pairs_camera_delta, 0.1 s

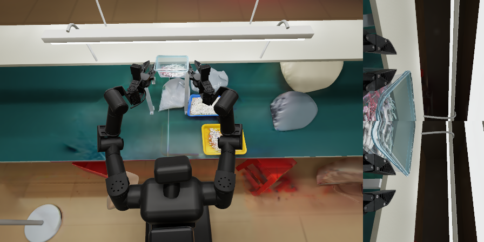R 65 -319 1055, -30 -79 54, 95 -26 15, 33. L -165 -318 1057, 28 -79 55, 96 24 -13, 33. Camera 1414, 0 -48 -88

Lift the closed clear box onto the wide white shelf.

R: position x=-9 y=+2 z=+0 rotation rx=-0.1 ry=-0.5 rz=-1.1 grip=+2 | L: position x=+8 y=+2 z=-1 rotation rx=-0.2 ry=+0.5 rz=+0.9 grip=+1
